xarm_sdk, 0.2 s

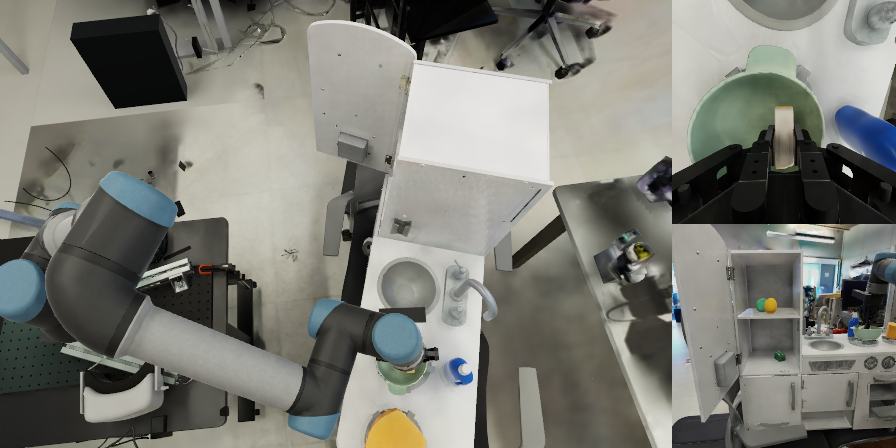R 803 -173 170, 23 -2 -97, 97 -8 23, 15. Camera 633 -270 1133, 3 41 -91, 100 -7 0
arm.set_servo_cartesian([803.0, -172.7, 170.0, 166.8, 0.1, 85.0])
arm.set_gripper_position(153)

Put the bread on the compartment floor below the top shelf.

arm.set_servo_cartesian([804.4, -172.9, 214.5, 166.7, 0.1, 85.0])
arm.set_gripper_position(0)
